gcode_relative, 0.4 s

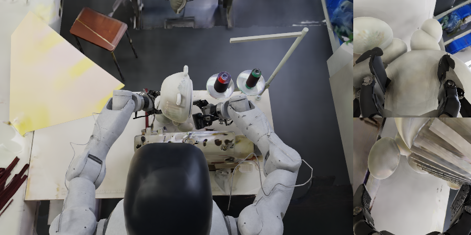R 493 -112 102, 9 77 -63, 88 23 41, 120. L 558 40 111, 29 -59 -75, 91 -8 41, 72. Camera 62 -28 1394, 31 0 -95, -2 -100 0

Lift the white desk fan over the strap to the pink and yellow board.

T1 G91 G1 X3.0 Y4.9 Z3.0 A-1.0 B-1.3 C-0.3 S119.9
T2 G91 G1 X3.1 Y5.9 Z3.8 A-0.3 B-0.2 C-0.7 S71.4
